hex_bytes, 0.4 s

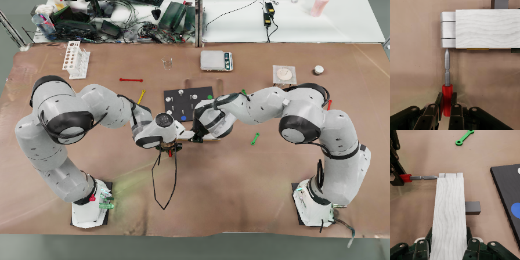R -28 1271 610, -61 79 -1, -1 0 100, 45. L -131 1259 513, 0 100 1, 100 0 0, 14. Camera 1286, 0 89 45, 100 0 0

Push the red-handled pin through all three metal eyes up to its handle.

800800800800800800F2C84A7FC805800800800FEC
